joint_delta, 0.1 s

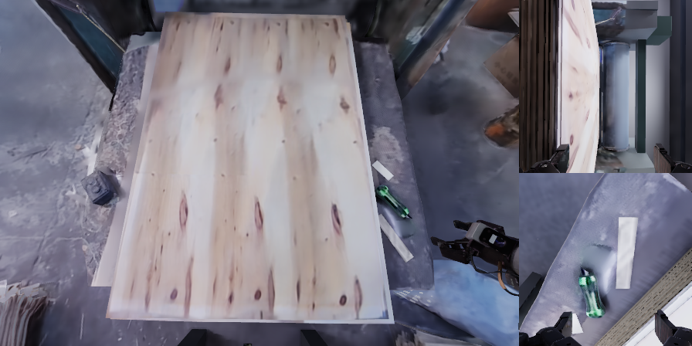R joints 42 -83 110 -122 -63 -76, 539 -550 187, 41 24 -88, -50 87 0, 87. L joints -28 -81 136 -54 -29 -89, 244 9 165, 100 0 0, 0 0 100, 87. Camera 466 -11 866, 34 -1 -94, 1 -100 1

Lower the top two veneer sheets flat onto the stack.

done
